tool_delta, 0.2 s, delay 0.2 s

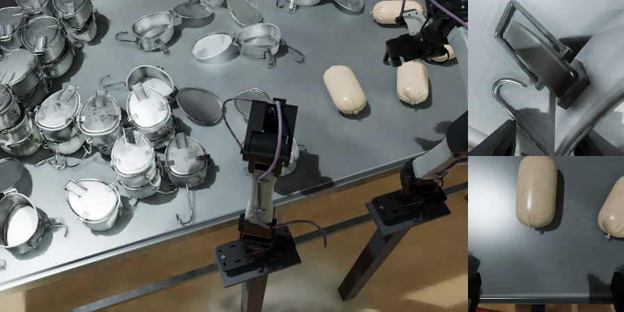R 440 818 849, -15 89 43, 95 1 30, 90. L 105 1107 678, 0 100 -4, 57 3 82, 38. Camera 1149, 0 83 55, 100 0 0

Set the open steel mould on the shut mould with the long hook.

L504508507497502500477
